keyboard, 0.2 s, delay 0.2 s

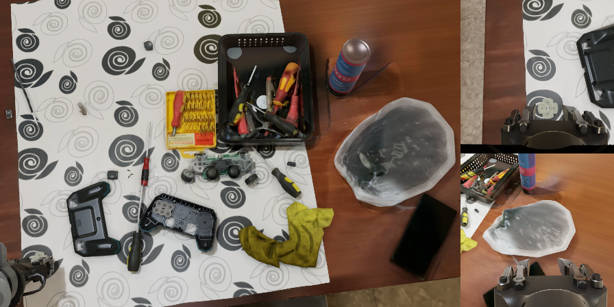R 434 998 194, -26 83 50, 87 -2 49, 48. L -383 1160 97, -2 95 30, 100 0 6, 46. Camera 1172, 0 96 26, 100 0 0

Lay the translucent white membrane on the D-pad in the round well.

R> x1 L> x17
